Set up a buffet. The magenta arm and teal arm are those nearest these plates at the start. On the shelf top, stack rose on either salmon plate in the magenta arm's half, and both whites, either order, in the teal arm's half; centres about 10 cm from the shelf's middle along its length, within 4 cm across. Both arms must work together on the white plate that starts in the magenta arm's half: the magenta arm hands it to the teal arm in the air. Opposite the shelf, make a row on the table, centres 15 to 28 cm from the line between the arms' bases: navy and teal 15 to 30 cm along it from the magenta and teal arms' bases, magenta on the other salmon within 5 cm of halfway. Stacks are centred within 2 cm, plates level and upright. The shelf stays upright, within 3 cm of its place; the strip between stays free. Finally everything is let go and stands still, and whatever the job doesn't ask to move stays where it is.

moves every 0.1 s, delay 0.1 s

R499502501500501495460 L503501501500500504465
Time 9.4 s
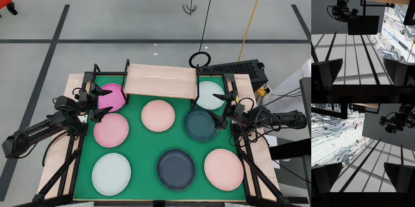C566 R562663323410477538459515410080 L450664328597478514486504599080

R497504503501502491460 L506501502500500507465
R497512507502504479462 L512505503501501517476
R498518510502505469481 L516510503503502525495
R505533513501506460492 L520518502513505532500
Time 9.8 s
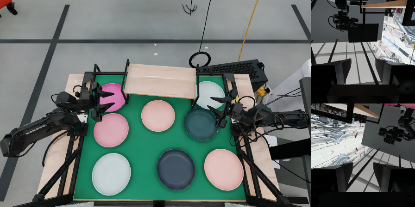C566 R561667325409501542460528413032 L454666329599499513487499599045

R512545515501507456500 L522530502521509537500
R522554514499507451500 L522533502530514535500
R530554512496506449500 L521536502534517532500
R538553509491506449500 L519537502534522529500
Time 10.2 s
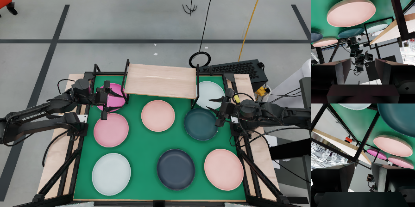C566 R569686331433556549477548415031 L462679329590544503515463592045

R543552506488507449500 L518534501533525528500
R540544504491500454500 L516533501531529527500
R536535502494492458500 L515532501530532526500
R522526503497491473500 L514532502528535524500
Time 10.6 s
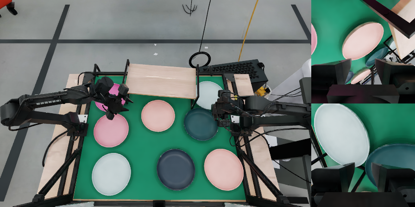C566 R584705332484590540509541409031 L469693330567574497563445555045

R510520504498494486500 L515531500526538523500
R502510503499498496500 L514531501522535520500
R501503501 L513529501518533517500
L511523500511521510500
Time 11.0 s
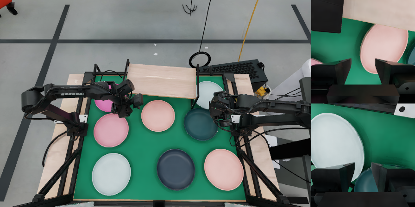C566 R587710333493593537518538409031 L474705330542591495591458499045

L509518500505510505500
L504510500501502502500
L501503500
hold
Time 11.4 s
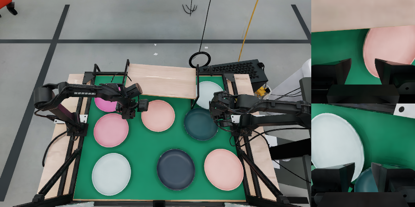C566 R587710333493593537518538409031 L476709329537593495592463489045

hold
R499505502 L503506500
R499509503 L505511500
R499515506 L508520499
R498519508 L511525499
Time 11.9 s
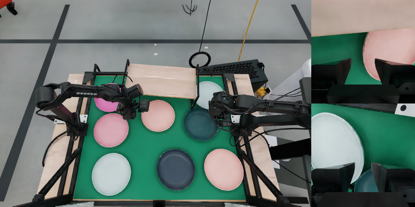C566 R587713334493593537517538409031 L478713330537593495592463488045

R498516507 L509522499
R499511505 L506516499
R499505503 L503508500
R500502501 L500504500
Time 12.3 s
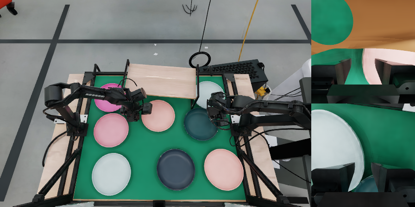C566 R587718337493593537517538409031 L481720329537593495592463488045

hold
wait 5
L501502500501501499500
L502503500
L501503500
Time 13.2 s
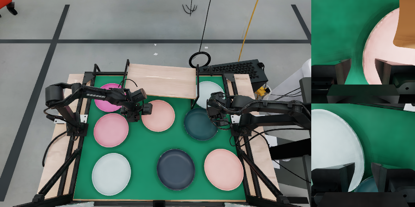C566 R586718337493593537518538409031 L481721329538592495592462488045

L501502499
L502503500
L501503500
L502503501
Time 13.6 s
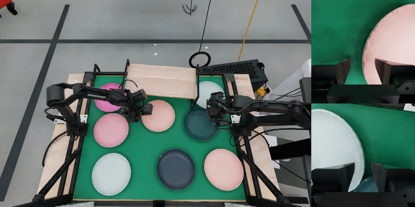C566 R586718337493593537518538409031 L482722329538592495592462488045

L500500500
L500500500
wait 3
L499497500
L499494500
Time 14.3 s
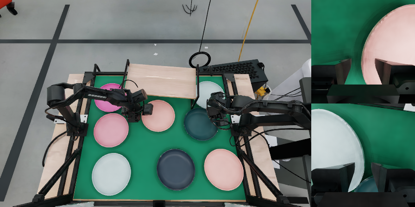C566 R586718337493593537518538409031 L482722329538593495592462487045

L498493500500499500474
L498492500499499500474
R500504502501500500488 L499495501500500500465
R499506505501500500488 L500498501500500500479
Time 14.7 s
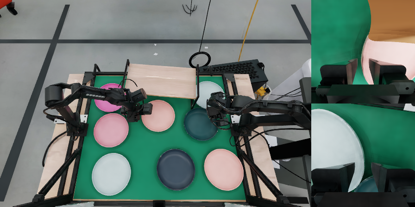C566 R586718337493593537518538409027 L481719329537593495592463488009

R500505503501500500473 L500500500500500500492
R500501501501500500479
R501501500500500500491
hold
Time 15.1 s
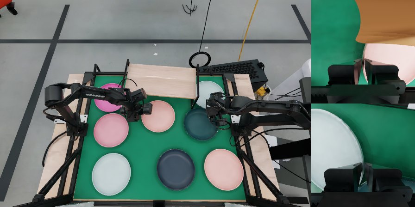C566 R586720338493592538518539409004 L481719329537593495592463488005

hold
hold
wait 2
R501494500 L500493499
R501487500500501500496 L500485499500502500497
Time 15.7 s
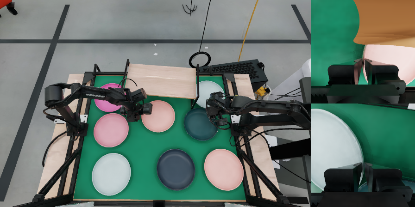C566 R586719338493592538517539409004 L481719329537593495592463488005

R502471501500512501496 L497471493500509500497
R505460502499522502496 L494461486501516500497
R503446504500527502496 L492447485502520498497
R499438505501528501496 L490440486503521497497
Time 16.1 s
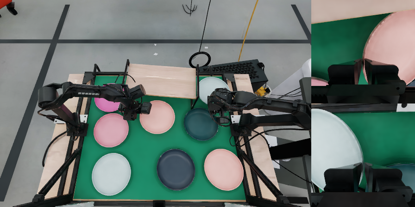C566 R588704338501592538495538408004 L479704325536593489588462472005

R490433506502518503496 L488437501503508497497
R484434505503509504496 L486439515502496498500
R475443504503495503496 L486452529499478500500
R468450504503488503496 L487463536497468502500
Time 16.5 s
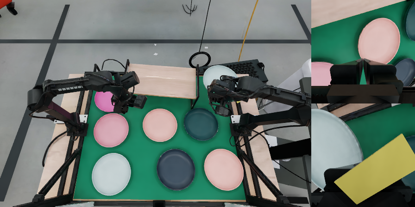C566 R581679340503591541479541411004 L475680329539592492587460471000

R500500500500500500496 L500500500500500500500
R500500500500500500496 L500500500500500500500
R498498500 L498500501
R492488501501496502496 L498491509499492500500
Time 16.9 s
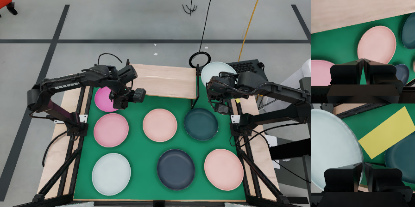C566 R577674341499591542485542410004 L473677334539592497591461486000

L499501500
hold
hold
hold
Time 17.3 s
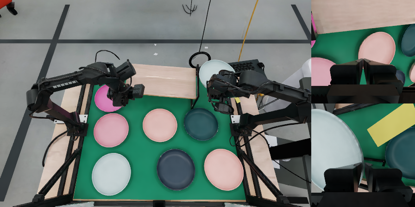C566 R577674341499591542485541410004 L474677334539592496591461485000

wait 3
R497494500500497499496 L501506497499501500530
R493488499500493498496 L503511496498502501530
R480486499498481496496 L506525489496505502523
R469487499497471495496 L508536485494507503505
R457491499497466496496 L510549479492508503500
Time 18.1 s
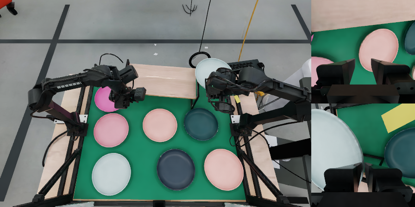C566 R572670341496592540502540408004 L475684331537593491591462483030

R450494500499467498496 L512554476491507502500
R450498501500471499496 L511551477492505502500
R453500502501473500496 L510544480493504501500
R468504501500482500496 L507530488496503500500
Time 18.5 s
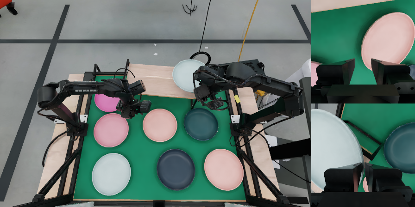C566 R551669341481593532546537419004 L479706321532592477590463479030

R481507500500490500496 L505520493
R493504500500496501496 L504507498
R498502501 L501503499
hold
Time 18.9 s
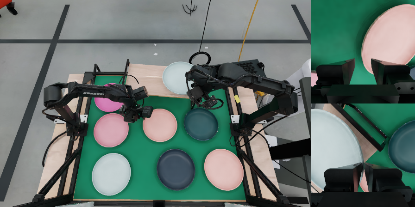C566 R547671341478593530553537424004 L481711319532591475590462478030

hold
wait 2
R497504499 L502505498
R495509499 L504510498
R494517498501501500496 L506516496
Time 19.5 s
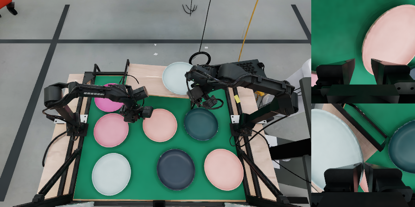C566 R546672341478593530553537424004 L481713319533591475590462478030

R494522499 L507519495
R496520500502500500496 L505517495499500501489
R499516500 L504512496499500501489
R500511500 L503505498500500500474
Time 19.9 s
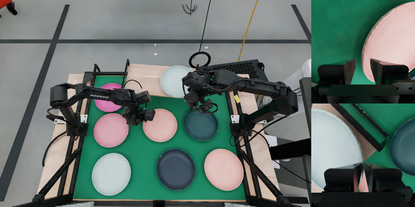C566 R544680341478592532553539425004 L483719317532591474590463478021

R500507500 L501502499500500500480
R500503500501501500518 L499500500500500500492
R500501500501501500518
R499500501500500500515 L500493500
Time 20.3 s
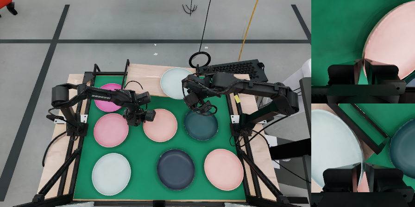C566 R544682340478592533553539425019 L484719317532591474590462478005

L499486500
R501494498 L495470502500503500497
R503489496 L490458504500505500497
R506479492 L483445508501508498497
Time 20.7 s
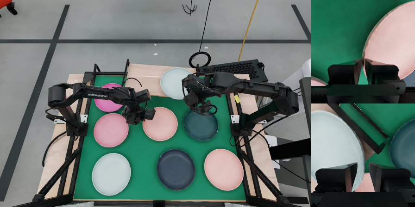C566 R545680340478592532553539425021 L482709318531591473589462476005

R509470489 L477439511502511497497
R518473487500500501519 L475438519503504496497
R527482488500500500519 L474440524502496496497
R525490492500500500512 L477449531500481498497
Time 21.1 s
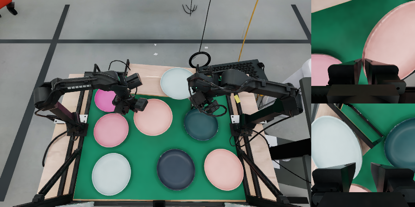C566 R551670335477592532553540425038 L473685325534591474586459470005

R517493494 L481456536499471500497
R508497497 L487468540497463501497
R503500499 L491476541497460501497
L495485543497459501497
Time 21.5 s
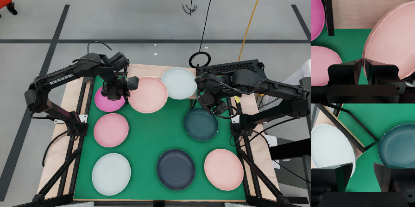C566 R556668334477592533553540425039 L467671340541591490591460514005

L498490545497458501497
L499496543498461501497
L500499540499465500497
L500503527500477500497
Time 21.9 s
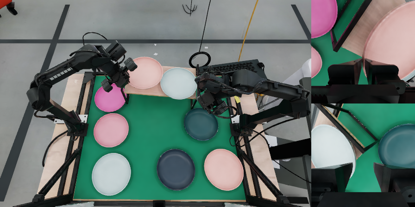C566 R556668334477592533553540425039 L466669357539591511571463560005

L500507516500487499497
L501506506500495499497
L500502501
hold
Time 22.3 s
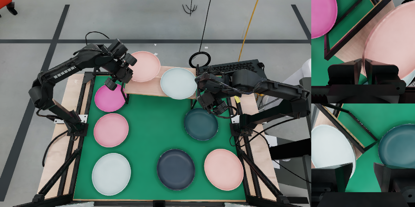C566 R556668334477592533553540425039 L467671361538591515563462567005

hold
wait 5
R496501494498495499491 L503505499
R494502489497491499491 L506510499
R486505473495477499493 L507517499
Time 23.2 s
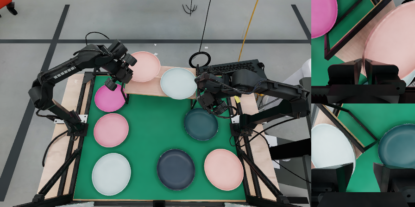C566 R555669332476593529557538427032 L467673361538591515564462567005

R480507461493467499500 L507522500
R474508450493457501500 L504521500
R472508444493453503500 L501517500
R474508446494456505500 L500511500
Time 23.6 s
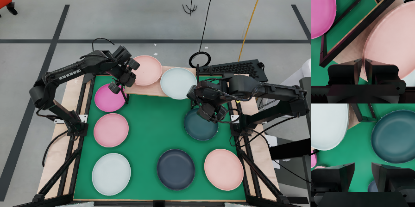C566 R545671314466594504587534464030 L469680360538591515564462567005

R477508451495460506500 L500508500
R484509469497475505500 L500503500501501500519
R490510483498487503500 L500501500500501500519
R496507495499496500500 L501500500500501500514
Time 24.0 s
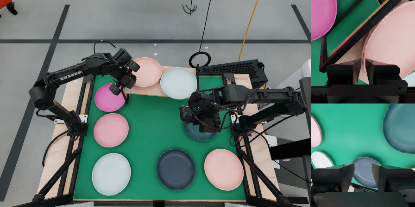C566 R539675300462591485592538497030 L469682361538591516564462567021

R498504498
L498494498
L494489498
L490478495
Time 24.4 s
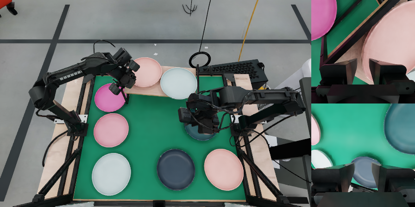C566 R538676300462591484593538498030 L468680360538591515564462567022

L486470493
L487476484497498502508
L490489476493497504508
L493506463489495506506
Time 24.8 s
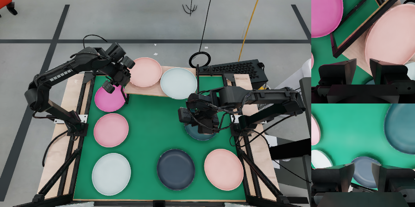C566 R538676300462591484593538498030 L463671354535593512564466569029

L495518453486493508500
L495525444484492510500
L495528441484492512500
L494529440485493513500
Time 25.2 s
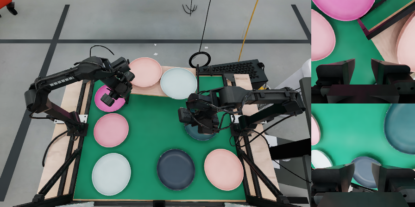C566 R538676300462591484593538498030 L461679334522597497559489580030

L493529440486493513500
L492528441487492513500
L492528441488493513500
L492529440488493513500
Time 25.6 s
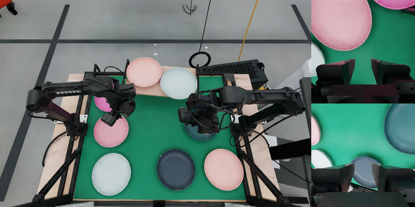C566 R538676300462591484593538498030 L458691310505598482550513586030

L491528440489493513500
L490528440491493512500
L490528440492493512500
L492526448493493509500
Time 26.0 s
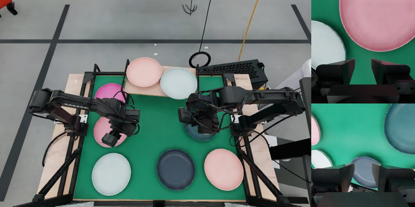C566 R538676300462591484593538498030 L454702286492595469538531587030

L493525456494494507500
L494521473497497504500
L497515485
L499508495
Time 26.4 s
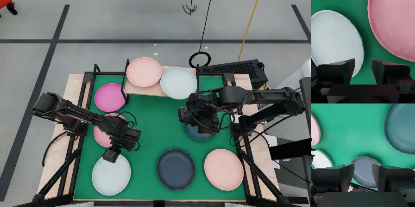C566 R538676300462591484593538498030 L452710274488593464531538587030

L500503498
hold
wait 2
L499505498499500501500
L499511495
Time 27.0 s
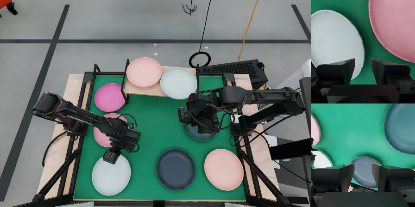C566 R538676300462591484593538498030 L452711273488593464531538587030

L498517493
L497519492
L497517493500499501489
L498512495500500501489
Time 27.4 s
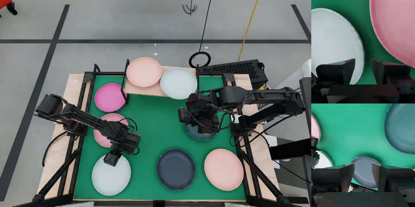C566 R538676300462591484593538498030 L451717271487592464531538587029

L500506497500500500474
L500502500500500500480
L500501500500500500492
hold
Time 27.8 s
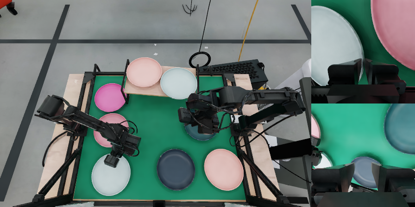C566 R538676300462591484593538498030 L451719270487592464530538587005

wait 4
L500493500
L500486501500499500496
L508475507500491500496
L515470513500483500496
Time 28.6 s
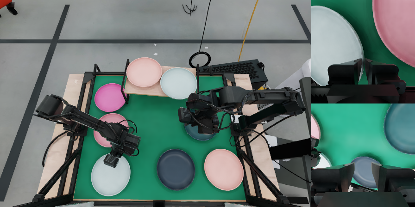C566 R538676300462591484593538498030 L451715271488592464528538588005

L525469522500471500496
L532472528500463500496
L536475530500459500496
L536476530500458500496
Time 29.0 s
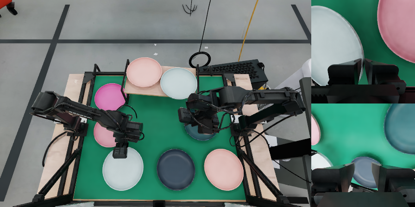C566 R538676300462591484593538498030 L463704281505593463484537591005

L534478530499458501497
L533478530499457500496
L532478530499457500496
L531478529499456500496
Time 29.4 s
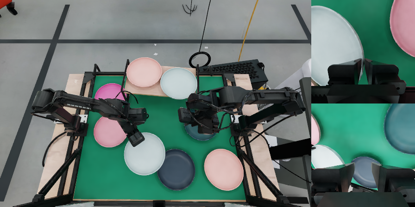C566 R538676300462591484593538498030 L476695292524593473436537567005

L529481526499459499497
L526484524500462499496
L518489516499473499496
L512492511499483498496
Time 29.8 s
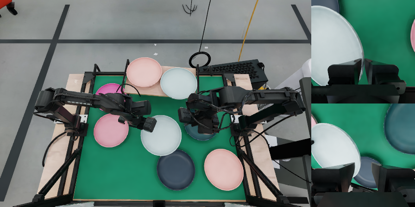C566 R538676300462591484593538498030 L487689302536593489411537526005

L505497505500493499496
L502499502
hold
hold
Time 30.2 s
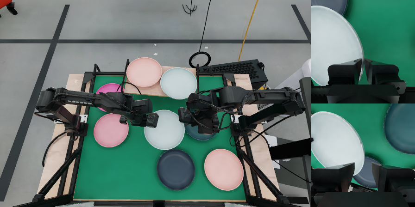C566 R538676300462591484593538498030 L488689303537593491410538521005

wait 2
R498504500
R497508499501500501500
R493517498
R490523496
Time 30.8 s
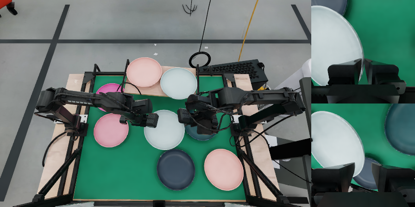C566 R537679299462591484592539499030 L488689303537593491410538521005

R490522496501500500500
R492519497
R494513498501500500488
R496510498501500500488
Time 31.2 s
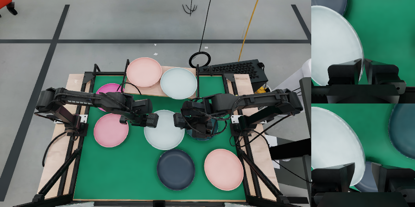C566 R534686298462591485592539499028 L488689303537593491410538521005

R498506499501500500473
R499503499500500500480
R501501501500500500491
R500500501500500501495
